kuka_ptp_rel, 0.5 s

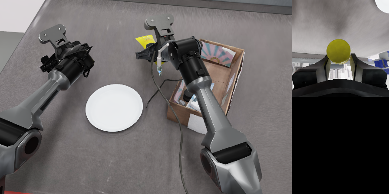R joints 24 140 -151 2 55 3, 596 -23 157, 68 32 -66, -39 92 5, 41. L joints -17 132 -120 56 63 -80, 583 305 114, 58 59 -56, -71 70 0, 83. Camera 11 -50 704, 59 6 -81, 10 -99 0

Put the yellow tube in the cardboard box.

R: PTP_REL {A1 -0.09, A2 1.70, A3 -4.00, A4 -0.07, A5 2.80, A6 -0.10}
R: GRIP(30.3)
L: GRIP(84.5)
